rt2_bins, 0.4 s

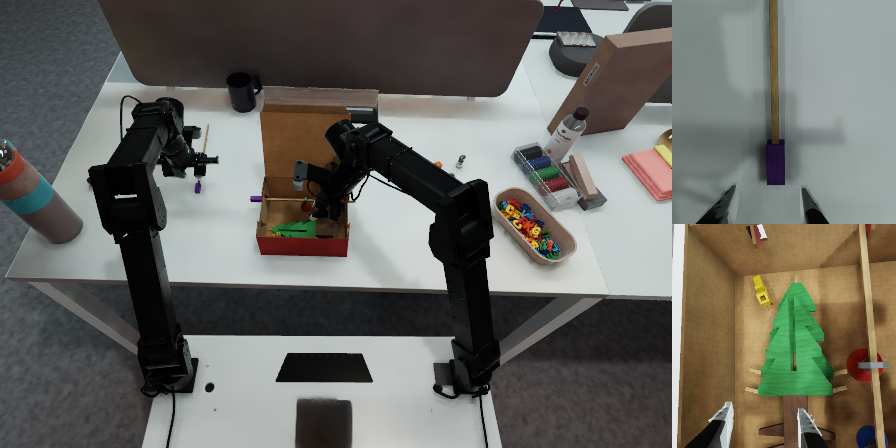R 342 26 112, -12 54 -84, 99 -4 -16, 34. L 480 353 55, 20 1 -98, 5 -100 0, 31. Camera -182 -1 871, 54 -2 -84, 0 -100 3

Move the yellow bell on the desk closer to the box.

0 144 94 133 124 126 71 155 128 128 128 128 128 128 167
